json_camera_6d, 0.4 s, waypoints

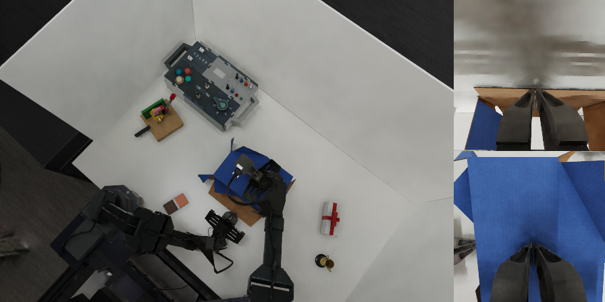R 92 94 1123, -24 -4 97, 63 -77 13, 0. L 25 239 1231, 39 -32 86, -78 -61 13, 0. Camera 1269, 1 -22 -98
{"right": {"position": [0.092, 0.094, 1.123], "rotation": [-0.738, -0.642, -0.207, 0.630, -0.766, 0.129], "gripper": 0.000}, "left": {"position": [0.025, 0.239, 1.231], "rotation": [-0.485, 0.727, 0.486, -0.784, -0.607, 0.125], "gripper": 0.000}}

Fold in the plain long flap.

{"right": {"position": [0.091, 0.107, 1.140], "rotation": [-0.736, -0.654, -0.177, 0.631, -0.757, 0.172], "gripper": 0.000}, "left": {"position": [0.004, 0.260, 1.203], "rotation": [-0.347, 0.894, 0.284, -0.875, -0.418, 0.245], "gripper": 0.000}}
